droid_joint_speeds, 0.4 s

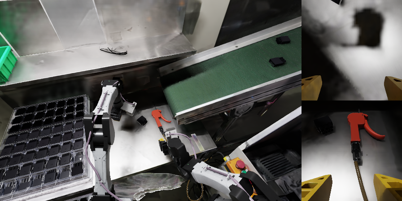R joints 41 78 26 21 18 10, 306 -32 97, 81 30 -50, 35 -94 1, 47. L joints 2 131 123 -80 3 104, 454 243 105, 4 -4 -100, -98 21 -5, 72. Camera -59 30 841, 65 4 -76, 6 -100 0

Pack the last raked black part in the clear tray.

[0.00, 0.00, 0.00, 0.00, 0.00, 0.00, 0.49, -0.51, 0.36, 0.36, -0.09, -0.03, 0.36, 0.23]
